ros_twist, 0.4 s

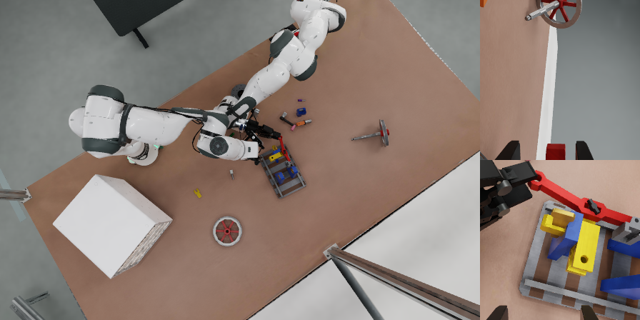R 366 -57 199, 15 43 -89, 97 10 21, 53. L 335 104 103, 80 60 -4, 2 4 100, 42. Camera 547 -258 1466, -16 9 -98, 56 83 -1

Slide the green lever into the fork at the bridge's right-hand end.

right_twist: {linear: {x: -0.099, y: -0.135, z: -0.087}, angular: {x: -0.31, y: 0.97, z: -1.21}}
right_gripper: {position: 0.053}
left_twist: {linear: {x: -0.067, y: -0.049, z: 0.003}, angular: {x: 0.00, y: 0.00, z: 0.00}}
left_gripper: {position: 0.043}
